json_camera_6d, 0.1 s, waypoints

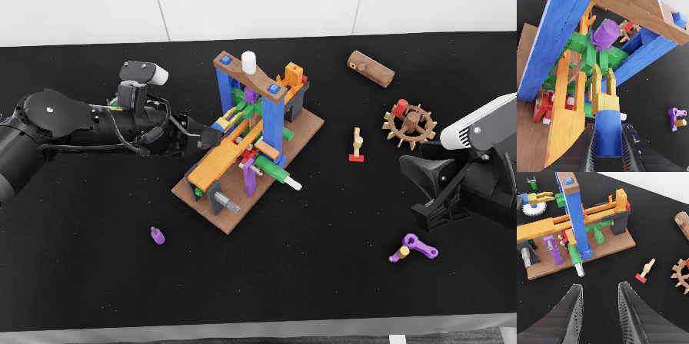R 176 -13 463, -42 -30 86, 85 -47 25, 24. L -72 -52 610, 73 -1 68, 67 23 -71, 18. Camera 704, -2 -47 -88
{"right": {"position": [0.176, -0.013, 0.463], "rotation": [-0.329, -0.829, -0.452, 0.846, -0.472, 0.249], "gripper": 0.024}, "left": {"position": [-0.072, -0.052, 0.610], "rotation": [0.150, -0.974, -0.173, 0.666, 0.228, -0.710], "gripper": 0.018}}

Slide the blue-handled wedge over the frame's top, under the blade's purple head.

{"right": {"position": [0.175, -0.012, 0.462], "rotation": [-0.338, -0.830, -0.443, 0.841, -0.478, 0.255], "gripper": 0.024}, "left": {"position": [-0.068, -0.056, 0.616], "rotation": [0.151, -0.973, -0.173, 0.666, 0.229, -0.710], "gripper": 0.000}}
